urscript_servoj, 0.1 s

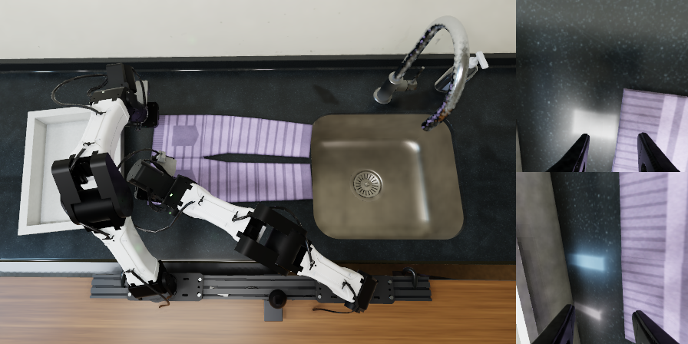R joints 63 140 111 -18 -7 72, 263 314 49, 18 64 -74, -4 -75 -66, 33. L joints 9 126 96 -45 -2 9, 474 337 48, 25 8 -96, 3 -100 -7, 34. Camera 93 -20 915, 24 3 -97, 1 -100 -3
servoj([1.1048, 2.4519, 1.9317, -0.3204, -0.1244, 1.2568]) # right
rq_move(171) # right
servoj([0.1633, 2.1905, 1.6763, -0.7800, -0.0377, 0.1580]) # left
rq_move(168) # left

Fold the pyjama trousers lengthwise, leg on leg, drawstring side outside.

servoj([1.0329, 2.3706, 1.9274, -0.3725, -0.1325, 1.0509]) # right
rq_move(168) # right
servoj([0.1550, 2.1497, 1.7298, -0.8244, -0.0297, 0.0275]) # left
